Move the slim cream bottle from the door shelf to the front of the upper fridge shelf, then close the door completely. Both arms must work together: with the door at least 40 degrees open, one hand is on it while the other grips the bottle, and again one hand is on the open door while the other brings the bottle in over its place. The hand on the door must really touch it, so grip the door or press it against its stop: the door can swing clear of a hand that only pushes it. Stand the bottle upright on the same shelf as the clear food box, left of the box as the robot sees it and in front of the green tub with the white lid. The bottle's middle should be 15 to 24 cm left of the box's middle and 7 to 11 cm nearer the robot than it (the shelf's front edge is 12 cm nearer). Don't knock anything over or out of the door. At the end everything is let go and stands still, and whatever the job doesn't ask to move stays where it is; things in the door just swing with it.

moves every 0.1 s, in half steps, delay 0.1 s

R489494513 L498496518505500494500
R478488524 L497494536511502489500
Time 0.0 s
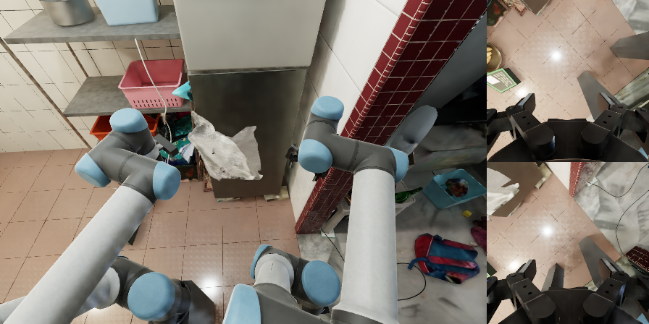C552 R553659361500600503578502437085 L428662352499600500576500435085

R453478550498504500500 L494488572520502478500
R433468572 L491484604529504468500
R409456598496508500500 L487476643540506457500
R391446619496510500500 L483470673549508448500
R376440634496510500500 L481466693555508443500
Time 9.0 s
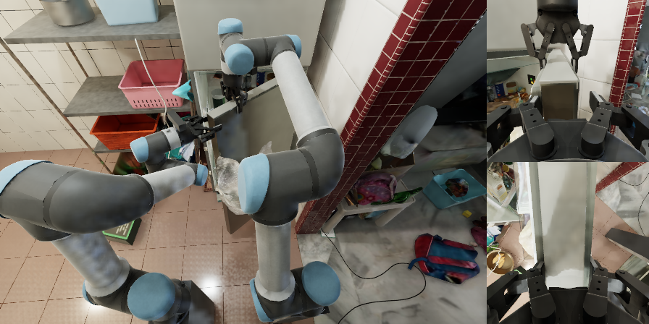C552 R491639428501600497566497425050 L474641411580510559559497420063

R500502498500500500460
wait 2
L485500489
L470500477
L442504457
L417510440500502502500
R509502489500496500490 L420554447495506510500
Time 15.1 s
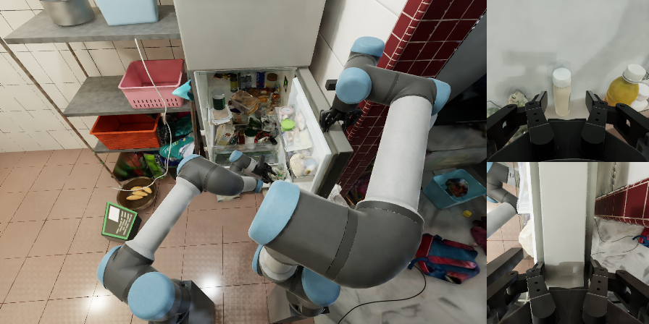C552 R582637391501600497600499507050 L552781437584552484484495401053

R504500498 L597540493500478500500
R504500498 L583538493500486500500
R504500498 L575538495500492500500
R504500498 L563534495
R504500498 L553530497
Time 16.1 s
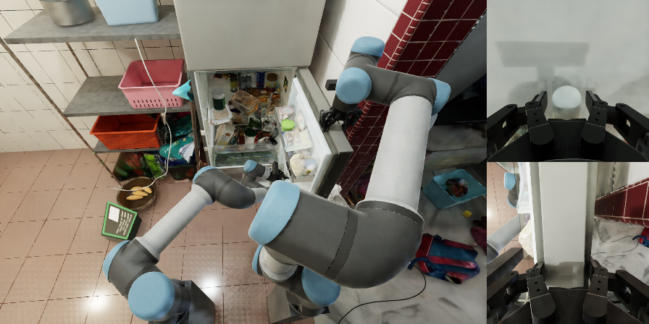C552 R582637391501600497600499507050 L572790436585552494495496400053

R504500498
R504500498
R504500498
R504500498
R504500498
R504500498
R504500498
R504500498
R504500498 L500500500500500500460
R504500498 L502502500500500500460
R504500498 L502502500500500500460
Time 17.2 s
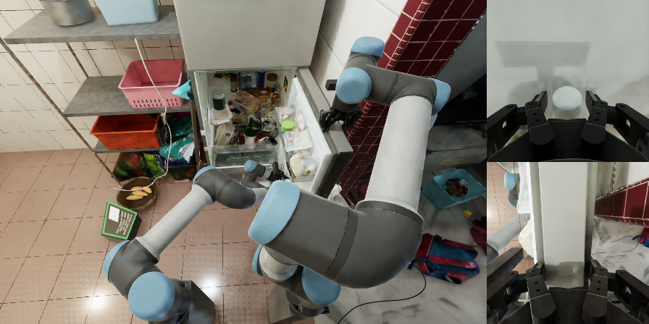C552 R582637391501600497600499507050 L572790436585552494496495400053

R504500498
R504500498 L500500500500500500460
R504500498 L500500500500500500463
R504500498 L496482500500500500463
R504500498 L492462499500500500463
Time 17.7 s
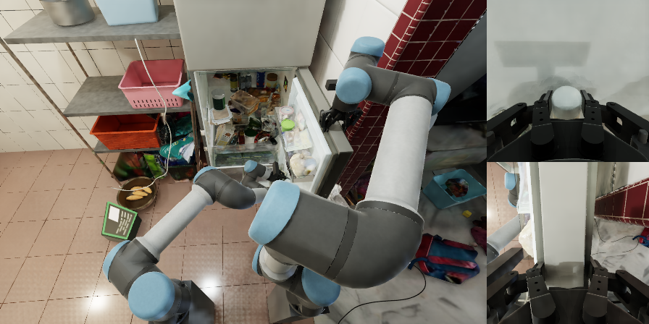C552 R582637391501600497600499507050 L572791436585552494496495400037

R504500498 L486434501
R504500498 L480408502
R504500498 L467374505
R504500498 L457346506
R504500498 L443326507
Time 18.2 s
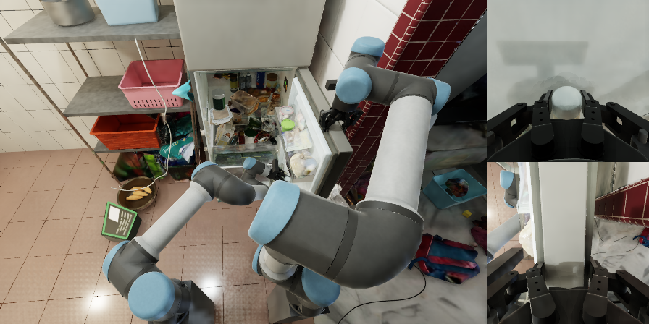C552 R582637391501600497600499507050 L570782435585552494496495400037

R504500498 L431312506502498498490
R504500498 L396324513502490498490
R504500498 L366338518502480496490
R504500498 L333360525502472496490
R504500498 L311376529502466496490
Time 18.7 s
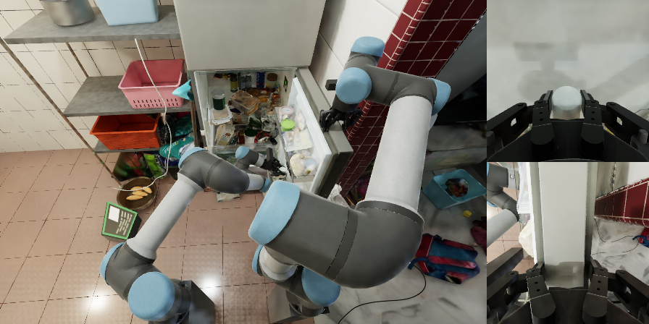C552 R582637391501600498600499507050 L556755437585552498501495400037

R504500498 L300382535504456496490
R504500498 L294384536504448496490
R504500498 L296380540504438498490
R504500498 L297374542502428498490
R504500498 L305368545502420500490
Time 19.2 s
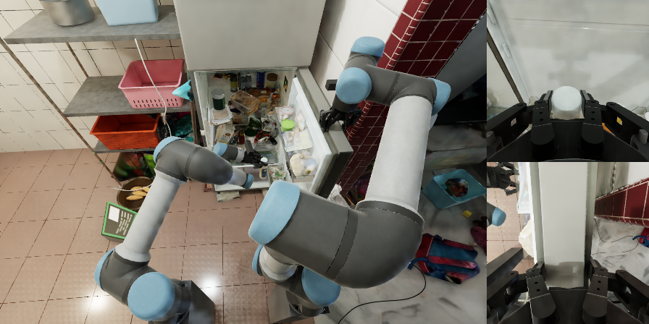C552 R582637391501600498600499507050 L526739442583551521526496404037

R504500498 L311364546502414500490
R504500498 L317360546502408502490
R504500498 L321360544502406502490
R504500498 L327362553502404502490
R504500498 L330366561502404500490
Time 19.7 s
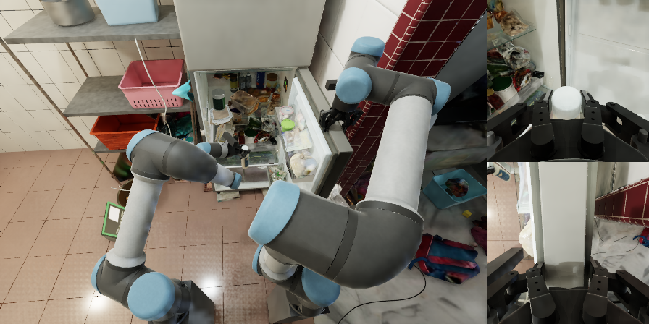C552 R582637391501600498600499507050 L499720450565553555566497425037

R504500498 L338374586502404500490
R504500498 L344382607502404500490
R504500498 L361398638502408502490
R504500498 L377412662500412502490
R504500498 L398430672502422502490
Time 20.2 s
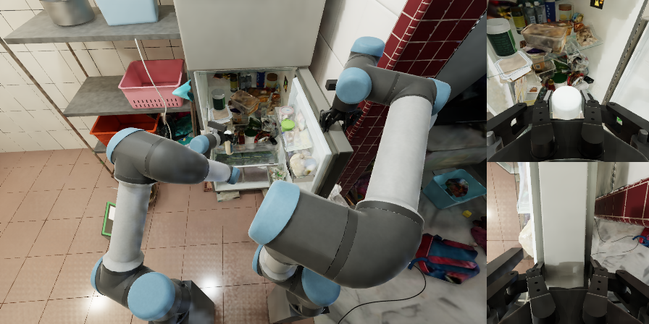C552 R582637391501600498600499507050 L477704466530553579594498466037

R504500498 L414442673502430502490
R504500498 L432456657502442502490
R504500498 L443466640502450500490
R504500498 L456474609500462500490
R504500498 L466480585500470500490
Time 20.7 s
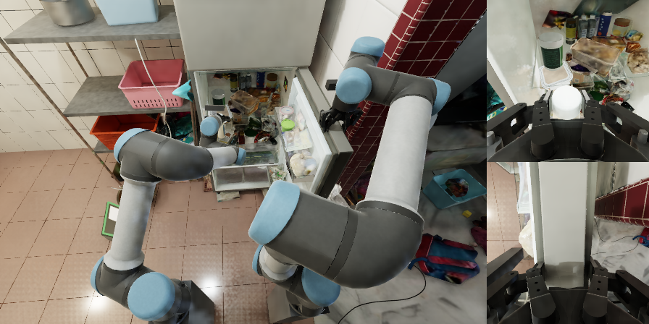C552 R582637391501600498600499507050 L467698488504553585600499495037

R504500498 L475486554500480500490
R504500498 L483492533500488500490
R504500498 L488494517500494500490
R504500498 L491496509
R504500498 L493496505
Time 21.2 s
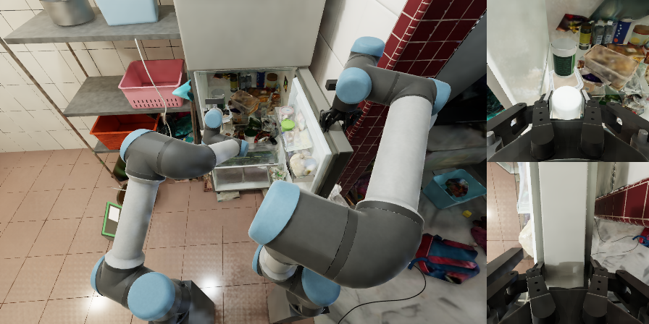C552 R582637391501600498600499507050 L464696496496553584600499506037

R504500498 L494496503
R504500498 L494498501
R504500498 L494498501
R504500498 L496498502
R504500498 L496498500
R504500498
R504500498
R504500498
R504500498
R504500498
R504500498 L496500520
R504500498 L497502538
R504500498 L495506576
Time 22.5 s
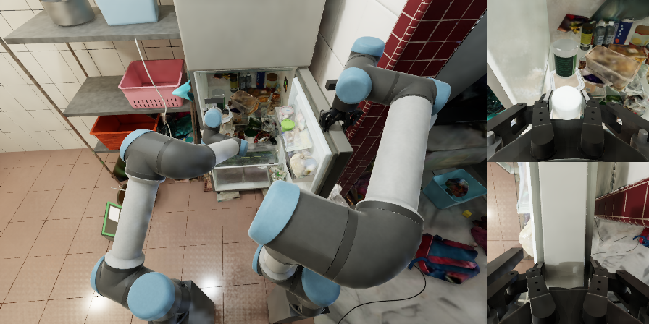C552 R582637391501600498600499507050 L463696497495553584600499506037

R504500498 L492512610
R504500498 L492516640
L490518660
R504500498 L490518662
L488518660
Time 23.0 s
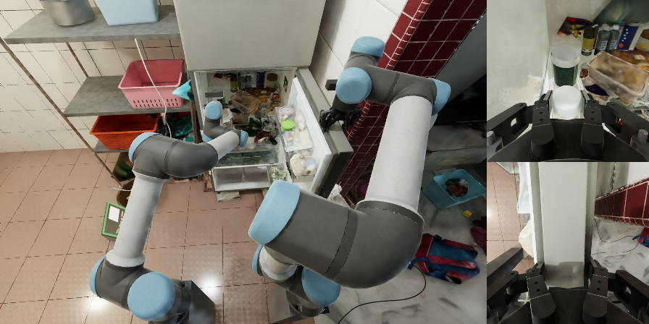C552 R582637391501600498600499507050 L462697514495553585600499506037

L490518638
L492516618
L494520590
L496524566
L496528544
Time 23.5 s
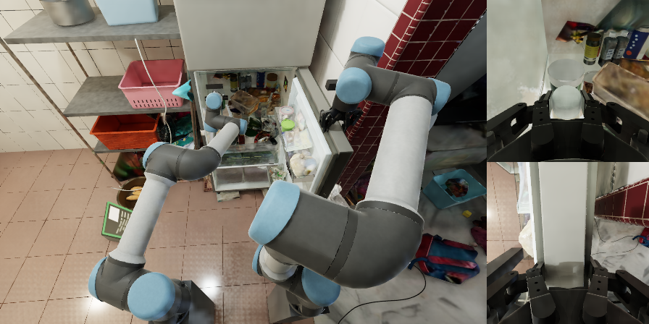C552 R582637391501600498600499507050 L461700534495553585600499506037

L498530526
L499528514
L499528508
L502522504
L502516502
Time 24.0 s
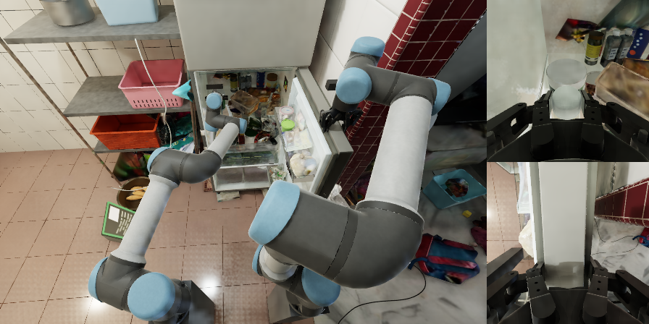C552 R582637391501600498600499507050 L460704538495553585600499506037

L502510502
L502510500
L502510500
L502510500
L502510500
L502510500
L502510500
L502510500
L502508500
L502508498
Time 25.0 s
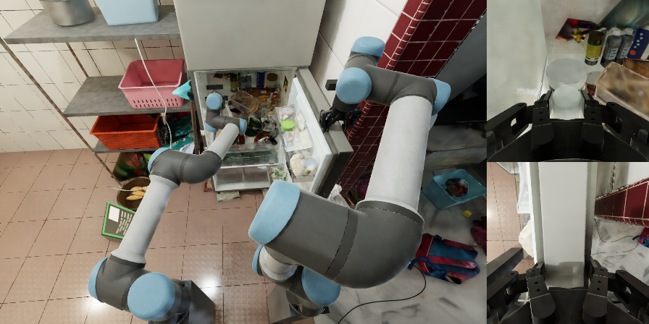C552 R582637391501600498600499507050 L460704538495553585600499506037

L502508498
L502508498500500500523
L502506498500500500523
L502506498500500500523
L502506498498500500523
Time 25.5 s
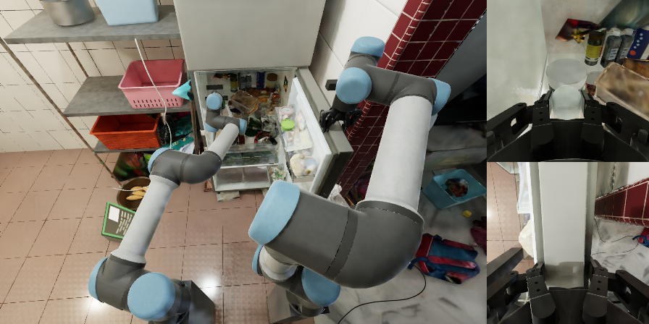C552 R582637391501600498600499507050 L460704538495552585600499506037

L502506498498500502523
L502504498498500502511
L504496480
L505488462
L508474432
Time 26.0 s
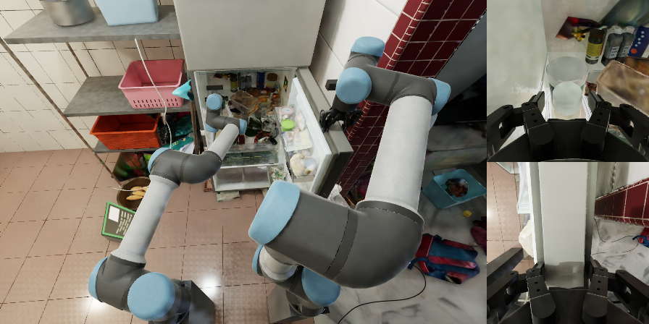C552 R582637391501600498600499507050 L460705538495553584600500506060

L510460409502502500500
L509448378506506499500
L509440356510510499500
L509432330514514497500
L509426310518518498500
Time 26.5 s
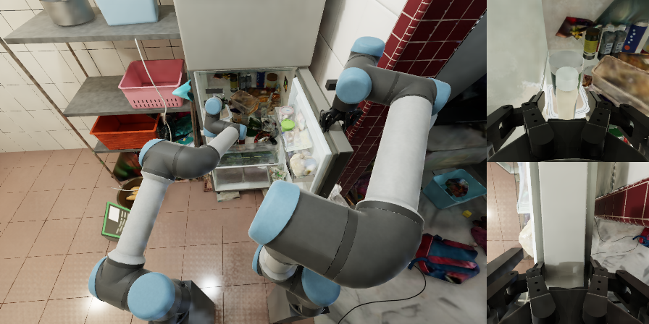C552 R582637391501600498600499507050 L461701524496552585600500504060

L509426306518520498500
L507428310518520498500
L507436332516518499500
L505444352514516499500
L504454384512512499500
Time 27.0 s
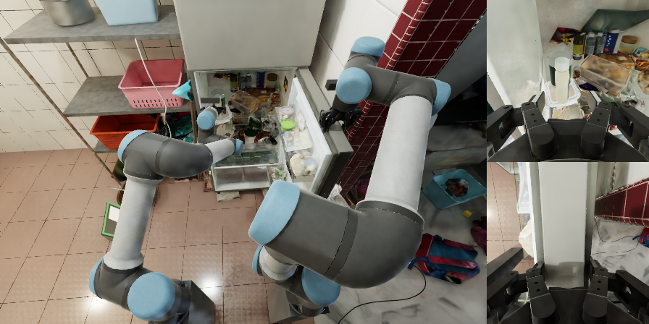C552 R582637391501600498600499507050 L462692497505545589600499495060

L504462410510510499500
L505472440506506499500
L505478462504504500500
L504484478
L505486488
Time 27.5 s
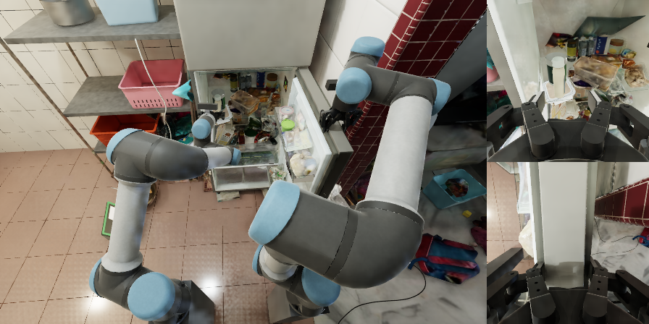C552 R582637391501600498600499507050 L462688485509542591600499491060

L505488494
L504488496
L502490496
L502490496
L502490498
L502490498
L502490498
L502490498
L502490498
L502490498
L502492498
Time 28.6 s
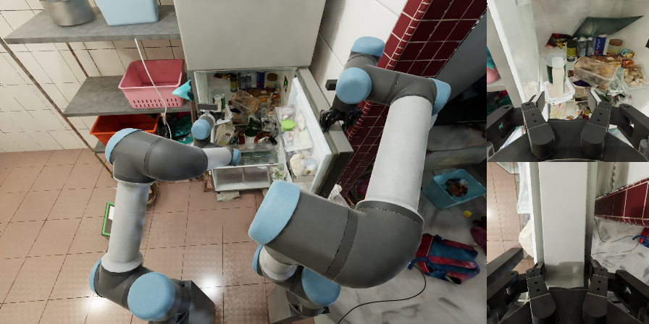C552 R582637391501600498600499507050 L462687484509541591600499490060

L502494498
hold
hold
hold
hold
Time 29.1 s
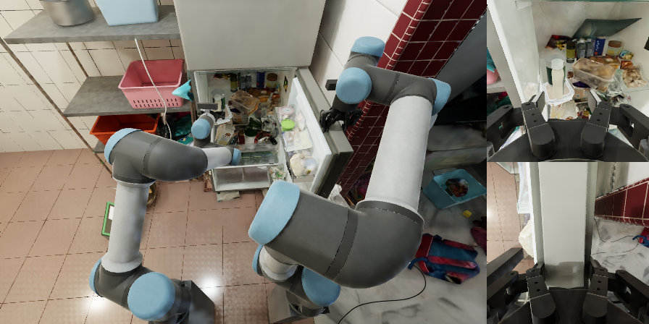C552 R582637391501600498600499507050 L462686483510541591599499490060

hold
R490500497498504500490
R476500496498506500490
R450500494498514500490
R428500492498518500490
R402500493500526500490
R382500496500530500490
R363500502500536500490
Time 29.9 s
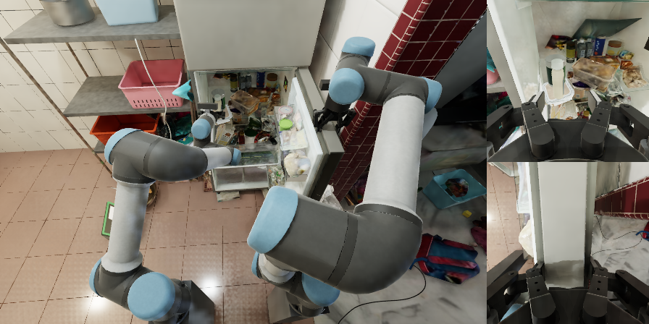C552 R574637390501600497600499500050 L463686483509541591599499490060

R351502507500538500490
R344502514500540500490 L495494486502506498500
R339502522500542498490 L491484471504510496500
R339502530498542498490 L479464438508520495507
R338502536498542500490 L470444411513530493507
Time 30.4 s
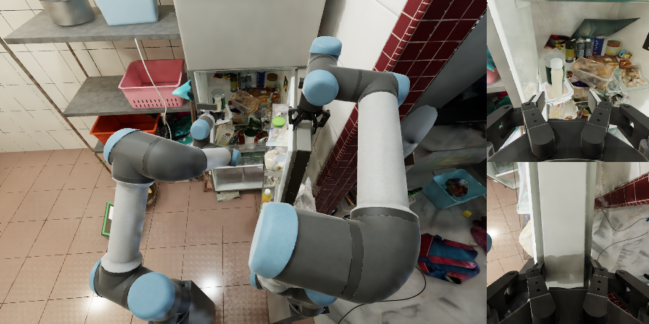C552 R553637393501600498598499480050 L462686482511540591599499488060

R341502544498542500490 L459420378517540493513
R343504550498542500490 L449404353519550492513
R344504559498542500490 L444392334521556490515
R348504565500542500490 L441386322523560490512
R349504573500542500490 L448384313523560488515
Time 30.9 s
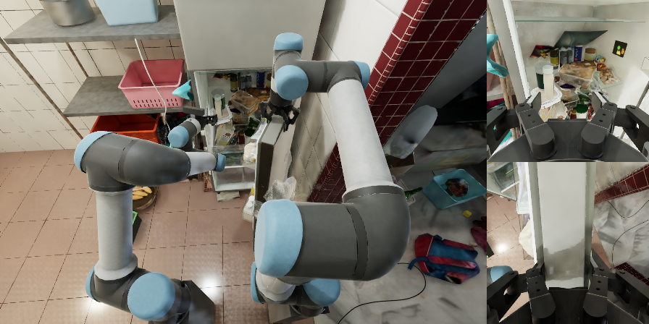C552 R527638401501600497590498457050 L455674462535532588593496464073

R352504579500542500490 L455382305523560488512
R358504588500542500490 L469384301521556488510
R361504594500542500490 L484386298521554490507
R373504595500540500490 L504392296517550489500
R385504596500538500490 L520396295515548489500
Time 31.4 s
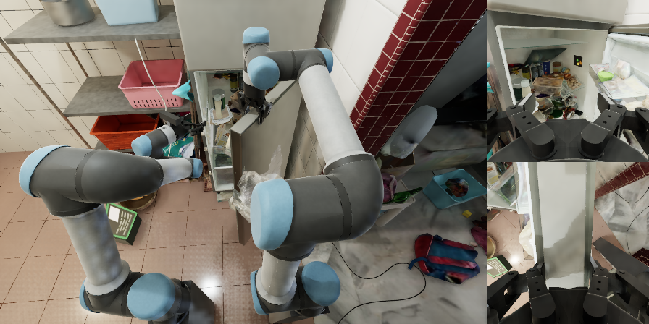C552 R509638412501600497580497440050 L450659436559521578580496440085

R402504588500532500490 L534404302513544489500
R419504581500528500490 L543408311511540489500
R438504567500522498490 L559422355511534491500
R451504554500518498490 L574436394509528493500
R469502537500512500490 L582456453507518495500
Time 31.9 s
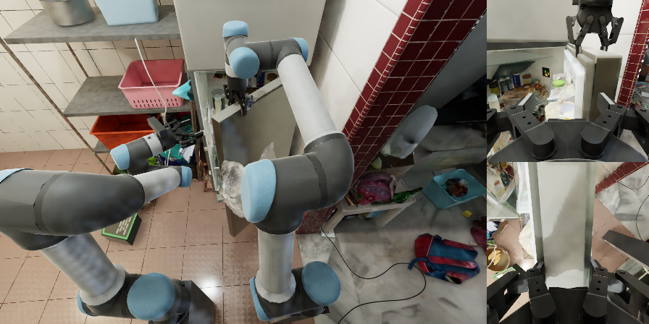C552 R495639424501600497569497427050 L456645409576513564564496424085

R480502524500506500490 L589472498504512496500
R489502515 L584484526502506498500
R495502510 L577490541
R497502506 L565494542502502500494
R497502506 L553496539500500500494
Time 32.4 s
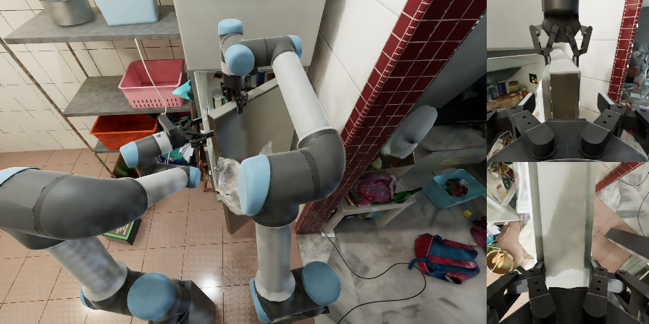C552 R492639428501600497566497425050 L468641407580510559559497420085

R500502504 L536496529500500500494
R500502504 L522496518
L513496511
L508498505
L504498502
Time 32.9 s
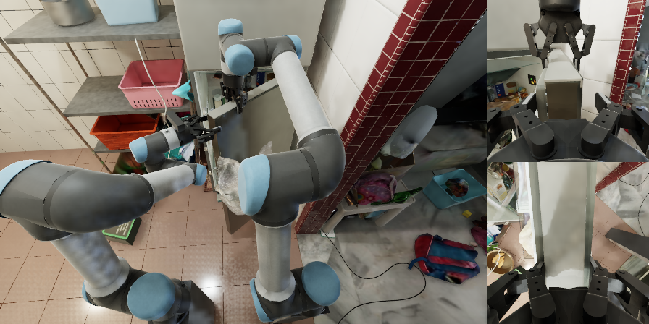C552 R492639428501600497566497425050 L473641411580510559559497420079

L504498500
hold
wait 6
R500500504500500500534 L500498498502500500485
R500498504500500500534 L502498498502500500485
R500498504500500500534 L502498498500500500485
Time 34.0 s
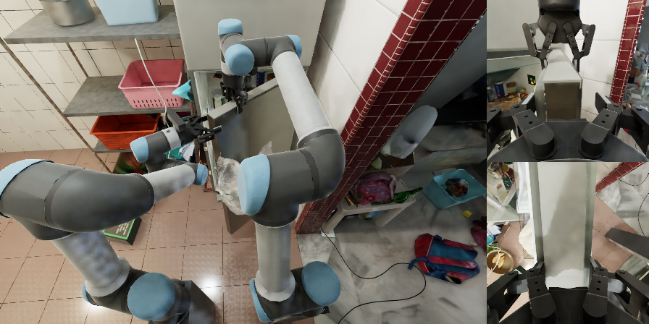C552 R492639428501600497566497425050 L474641411580510559559497420079

R500498504500500500534
R500498502500500500534 L500500498500500500491
R500500502500500500521
R502478500500500500506
R504456498
